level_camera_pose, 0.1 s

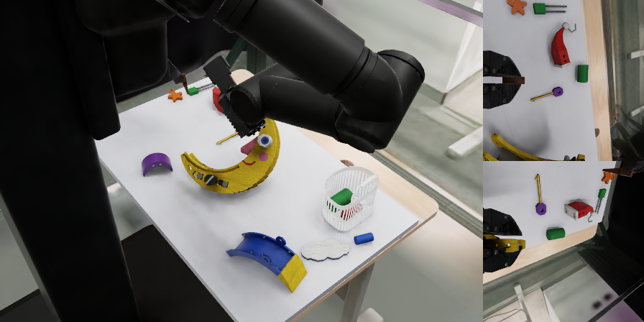R 50 727 973, 18 59 79, 81 -54 22, 16. L -164 721 1102, 56 83 2, 36 -21 -91, 11. Camera 898, 0 68 73, 100 0 0
R513682493518559579581446522016 L459680525556583502536479409011

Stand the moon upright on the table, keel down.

R511677496512548587576439523000 L459680525556583503536479409000
